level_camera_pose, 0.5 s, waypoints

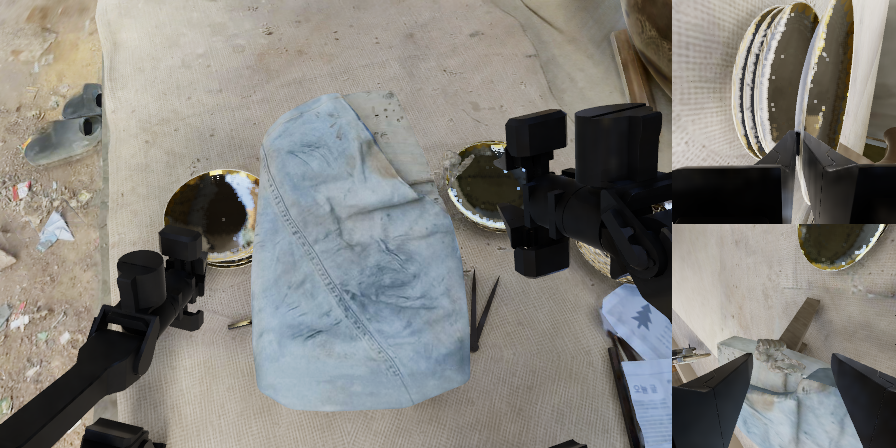R 221 473 326, -21 68 70, 20 73 -66, 55. L -222 717 334, 21 53 82, 11 -85 52, 1. Camera 823, 1 87 49, 100 -1 0
R555618331479568570520573434055 L444679333521553582511415552001

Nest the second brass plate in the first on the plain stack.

R530619320450552570527585456055 L445679333521553582511415552000
